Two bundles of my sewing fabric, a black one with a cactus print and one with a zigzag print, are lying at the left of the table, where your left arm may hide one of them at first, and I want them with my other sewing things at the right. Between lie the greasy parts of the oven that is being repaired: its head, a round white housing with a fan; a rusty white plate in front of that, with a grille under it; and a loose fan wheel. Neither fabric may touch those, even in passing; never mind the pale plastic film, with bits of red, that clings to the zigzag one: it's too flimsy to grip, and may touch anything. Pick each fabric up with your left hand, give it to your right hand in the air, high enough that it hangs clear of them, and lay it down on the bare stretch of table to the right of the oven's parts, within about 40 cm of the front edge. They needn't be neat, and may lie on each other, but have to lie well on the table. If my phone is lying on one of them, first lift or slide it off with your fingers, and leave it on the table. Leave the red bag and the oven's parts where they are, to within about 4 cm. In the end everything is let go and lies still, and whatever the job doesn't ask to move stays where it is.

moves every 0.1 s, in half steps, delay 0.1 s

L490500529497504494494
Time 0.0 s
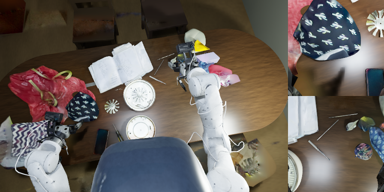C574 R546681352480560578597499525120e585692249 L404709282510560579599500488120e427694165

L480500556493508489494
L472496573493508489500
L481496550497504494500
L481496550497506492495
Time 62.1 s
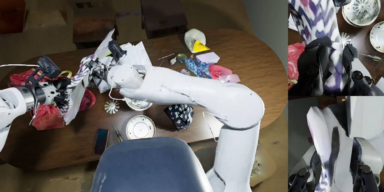C574 R442652327428550547544586477042e561601273 L431644302548571552574501432015e370632204

hold
hold
hold
hold
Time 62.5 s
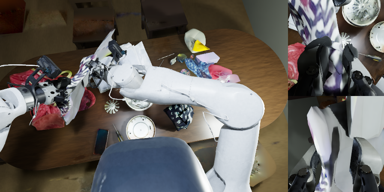C574 R442652327428550547544586477042e561601273 L431644302548571552573501432015e370632204

hold
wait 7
L500502500500500500540
L500502500500500500540
L500502502500500500533
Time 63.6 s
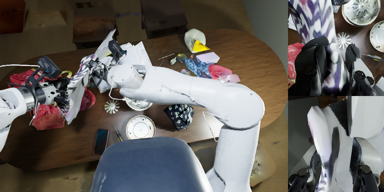C574 R442652328427550548544587477041e561601273 L431644302548571552573501432032e370632204

R498504498 L497500504500500500514
R498504498
R499506496 L497500504
R501506496
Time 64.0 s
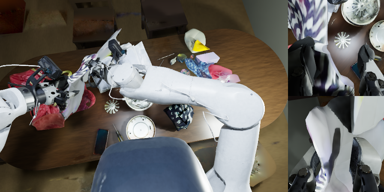C574 R442651328427549548544587477041e561601273 L431645302548571552573501432055e370632204

R501506496
R508494497 L486478486500498498522
R514484500 L473460474500498498522
R519480507 L467454475502498502514
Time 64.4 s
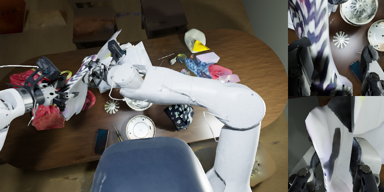C574 R442650325426550546544587477041e562600273 L429642299549571551573499432074e370631202

R520492515 L478470487
R518496513 L483474490502500500522
R518496513 L482474485502500500521
R520494515 L480472487502498500513
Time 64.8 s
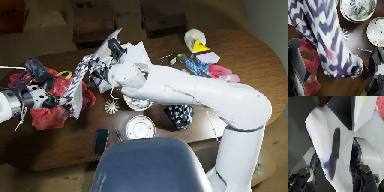C574 R444647326426549546544587477041e564599272 L426637296548571551573500431095e370629199

R518496515 L483478490
R516498512 L487482492
R516500512 L489484492
R514500512 L489484494
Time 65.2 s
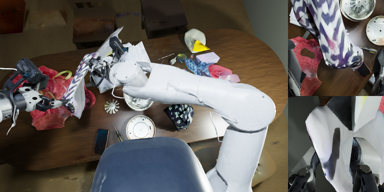C574 R445646326426549546544587477041e565598272 L424634294548571551573500432097e370628197

R514500512 L489484494
R514500514 L489486494
R514502514 L489486494
R514502514 L492488497
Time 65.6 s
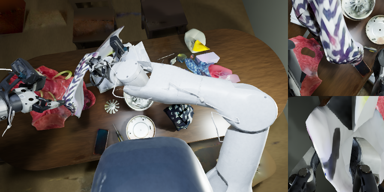C574 R445645326426549546544587477041e565598272 L423632292548571551573500432097e370628197

R514504514 L494492499
R513504512 L496494499
R511506512 L496494499
R511506512 L496494499
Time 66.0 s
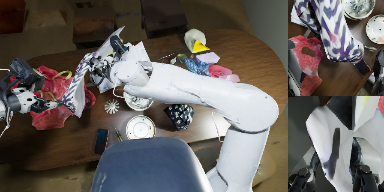C574 R446644326426549546544587477040e566597271 L422632292548571551573500432097e370627196

R511506512 L496494499
R507504507 L496496499
R503502505
hold
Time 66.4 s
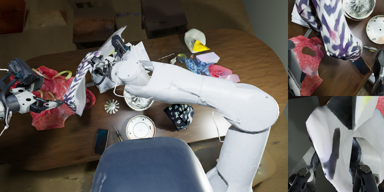C574 R447645327427550547544587477040e566598271 L422631292548571552573500432097e370627196

hold
hold
hold
hold
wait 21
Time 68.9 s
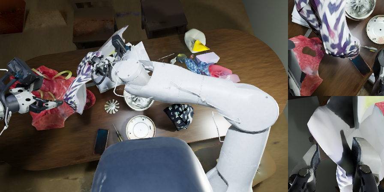C574 R447645328427550547544587477040e566598272 L422631292548571552573500432097e370627196

hold
hold
hold
hold
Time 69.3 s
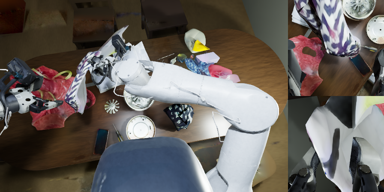C574 R447645328427550547544587477040e567597271 L422631292548571552573500432097e370627196

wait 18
R526488500
R555474497
R570464502
R544478500
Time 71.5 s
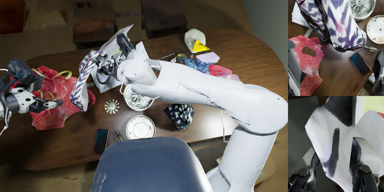C574 R455641327427550547544586477040e573596269 L422631292548571552573500432097e370627196

R547488498
R561492496
R576486502500502498490
R550492501
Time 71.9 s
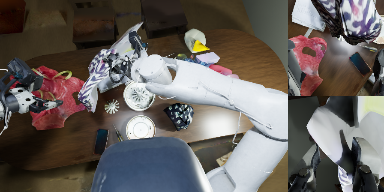C574 R467639327428551547545586477040e584595266 L422631292548571552573500432097e370627196

R549496499
R563502497
R577500500500504500490
R553500499
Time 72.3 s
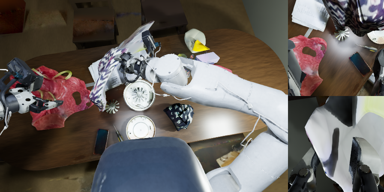C574 R479639327428551548545586476040e593596262 L422631292548571552573500432097e370627196

R551500497
R563502497
R577500500
R551500499
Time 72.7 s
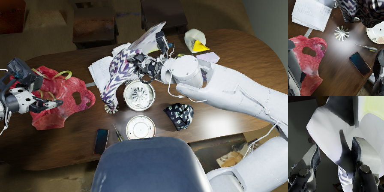C574 R490639327429551548545586476040e603598257 L422631292548571552573500432097e370627196

R551500499500504500490
R563502497
R575500500
R551500499
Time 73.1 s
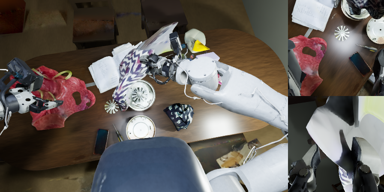C574 R502639327429551549545586476040e612602251 L422631292548571552573500432097e370627196

R551500499
R563500497500502500490e535518462
R575500500e540524457
R549498499
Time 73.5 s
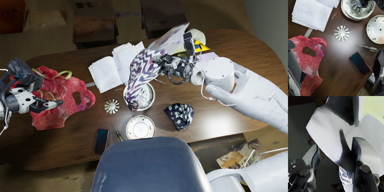C574 R514639326430551550545586476040e619607244 L422631292548571552573500432097e370627196

R551498499
R563500497498502498490
R575500500
R549496499
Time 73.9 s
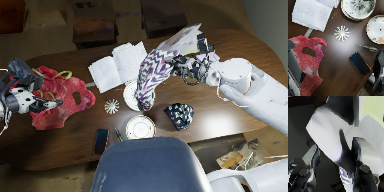C574 R526640326431552550546585475040e625612238 L422631292548571552573500432097e370627196

R552498501
R565500499
R576498502500504502490
R550496503
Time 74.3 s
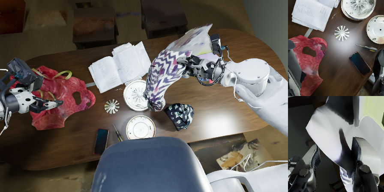C574 R536640325431553550546585474040e629619233 L422631292548571552573500432097e370627196

R550496501
R563500499500502500490
R576498502
R548498501
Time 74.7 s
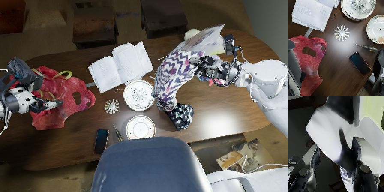C574 R550640325432553551546585474040e632627228 L422631292548571552573500432097e370627196

R550498501
R563500497500502500490
R576498502
R548496501
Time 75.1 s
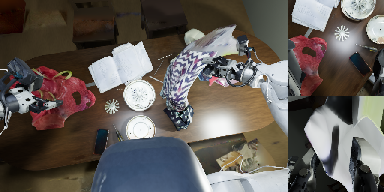C574 R562641325433553552547585474040e633634224 L422631292548571552573500432097e370627196

R550496501
R563498499500502500490
R576496502
R548494501
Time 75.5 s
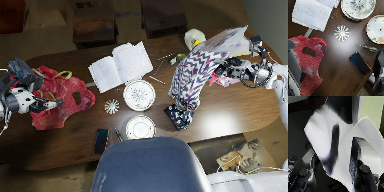C574 R574641325434553553547584473040e633639222 L422631292548571552573500432097e370627196

R550496501
R563498497500502500490
R577498500
R548496501
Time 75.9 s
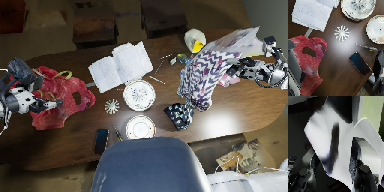C574 R586641325434554553547584473040e633642221 L422631292548571552573500432097e370627196

R550500501
R563504499500502500490
R577506500
R549502499
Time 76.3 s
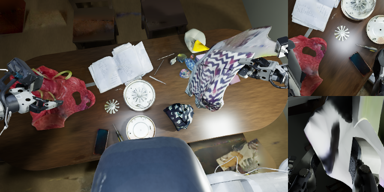C574 R598641324435553554547584473039e633643221 L422631292548571552573500432097e370627196

R546514500
R557526498500502500490
R569534497
R543522498
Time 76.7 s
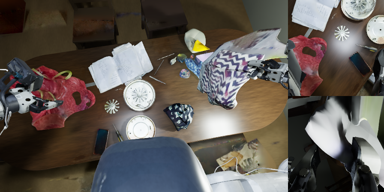C574 R609646324436554555547584472039e633644220 L422631292548571552573500432097e370627196

R535534499498504502490
R535552497498506500490
R541566496496508499490
R525542497
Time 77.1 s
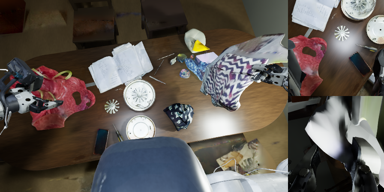C574 R616654324438554557546584470039e633647218 L422631292548571552573500432097e370627196

R516546498496504499490
R512562498
R513578494496504497490
R507554495
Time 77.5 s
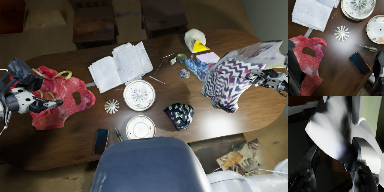C574 R620666324441556558546582468039e632651216 L422631292548571552573500432097e370627196

R503550496498502500490
R505562497498504500490
R507580493496504499490
R503554494
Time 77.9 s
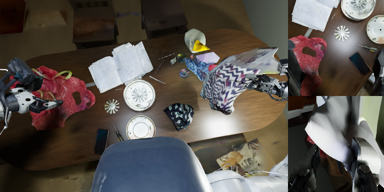C574 R622677323443557559546582466039e632655214 L422631292548571552573500432097e370627196

R509550493496502499490
R517560490496504497490
R522576485494506499490
R514550490
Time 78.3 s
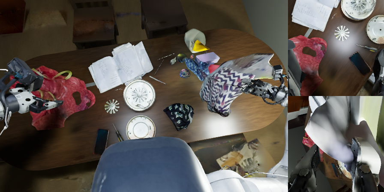C574 R624689321445559559547580463039e631658212 L422631292548571552573500432097e370627196

R520546487496504499490
R531552482496504497490
R538568477494506497490
R525548483494504497490
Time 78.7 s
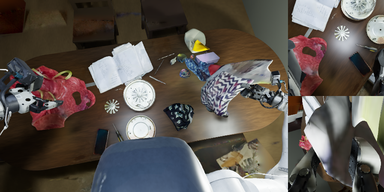C574 R630698319448561560547579461039e630659210 L422631292548571552573500432097e370627196

R527542483494504497490
R537548479496504497490
R546560472494506497490
R529542480494504499490e504490501
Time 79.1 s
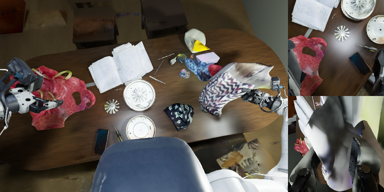C574 R637707315451563560548577458039e630660209 L422631292548571552573500432097e370627196

R527540481494504499490e504490503
R535550479495502495490
R544564472492504497490
R528540484494504499490
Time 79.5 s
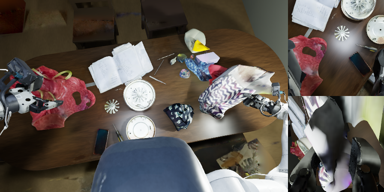C574 R643715312452565559548575455039e631659210 L422631292548571552573500432097e370627196

R524540485
R528550484
R529550482498502498490
R526548485
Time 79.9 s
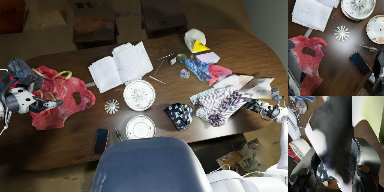C574 R649725308454567558548574453039e630661214 L422631292548571552573500432097e370627196

R524548487
R520550487
R509526495
R508520497
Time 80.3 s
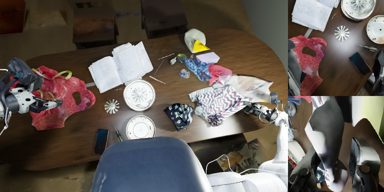C574 R653733305455567558548574453039e628664218 L422631292548571552573500432097e370627196

R509524495
R509526495
R506518497
R506516497
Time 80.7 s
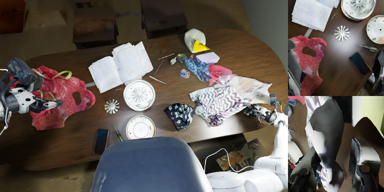C574 R655737304454567558548574453039e627666222 L422631292548571552573500432097e370627196

R505516497
R504514499
R505514497
R505514497
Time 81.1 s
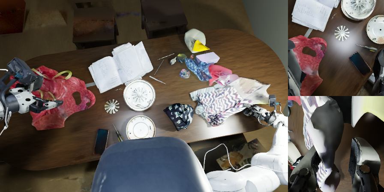C574 R656739304454567559549574453039e625667225 L422631292548571552573500432097e370627196

R502510498
R500508498
R498506498
R499506496
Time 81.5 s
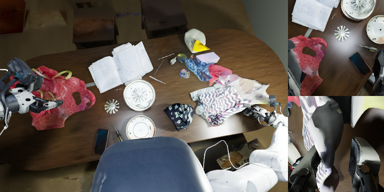C574 R657740304455567559548574453038e625668228 L422631292548571552573500432097e370627196

R499506496
R499506496
R498504498
R498504498
R498504498
R498502498
hold
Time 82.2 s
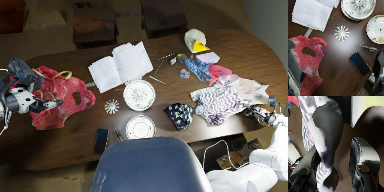C574 R657741303455567559548574453038e624668228 L422631292548571552573500432097e370627196

hold
hold
hold
R500500500500500500540
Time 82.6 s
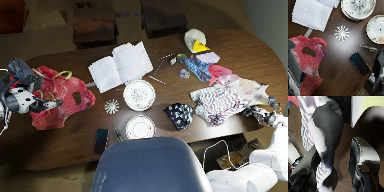C574 R657741303454567559548574453038e624668228 L422631292548571552573500432097e370627196

R500500500500500500540
R500500500500500502537
R502496502500502500516
R501494506e503500496
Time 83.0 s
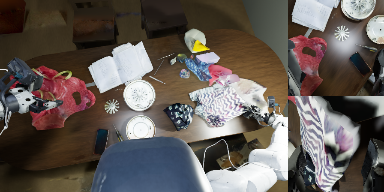C574 R656741303454567559547574452080e624668228 L422631292548571552573500432097e370627196

hold
Re499498510
Re499498510
R517488480e504490503
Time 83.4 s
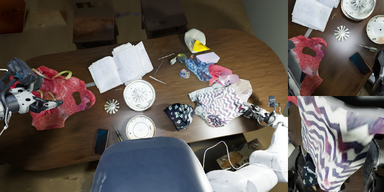C574 R656741303455567559548574452080e625667227 L422631292548571552573500432097e370627196

R534476456e508482499
R548470446
R551458440e512472502
R553442437e517464492
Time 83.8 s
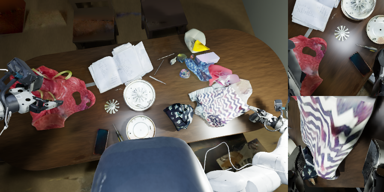C574 R663735294454567558547574453080e627663224 L422631292548571552573500432097e370627196

R543418449e528446455
R529406464e533430436
R512402471492496497500
R505388476494496499500
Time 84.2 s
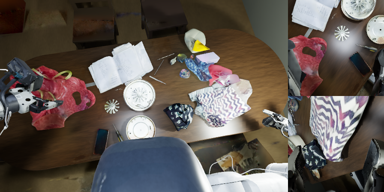C574 R670720286455566560547575452080e632654217 L422631292548571552573500432097e370627196

R501412490e512458459
R500442498e507472479
R500480500
hold
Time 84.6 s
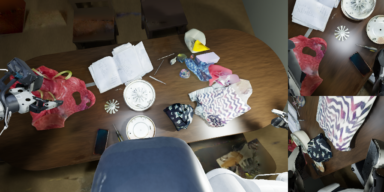C574 R671709285454567559548574452080e633649211 L422631292548571552573500432097e370627196

hold
hold
hold
hold
hold
